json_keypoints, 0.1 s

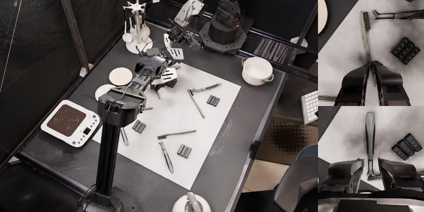R 139 -170 41, 16 19 -97, -69 73 3, 21. L 124 -58 21, 15 -17 -97, -76 -65 0, 2. Camera -244 589 989, 27 -49 -83, -88 -48 0
{"right": {"points": [119.5, -193.1, 157.5, 152.9, -184.9, 40.7, 124.6, -154.9, 42.0]}, "left": {"points": [105.9, -37.0, 138.2, 115.6, -64.9, 21.4, 132.4, -50.4, 21.4]}}

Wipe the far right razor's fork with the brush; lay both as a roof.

{"right": {"points": [119.4, -193.3, 157.4, 153.0, -185.3, 40.6, 124.3, -154.9, 41.9]}, "left": {"points": [105.9, -37.0, 138.2, 110.6, -69.2, 21.4, 137.4, -46.1, 21.4]}}
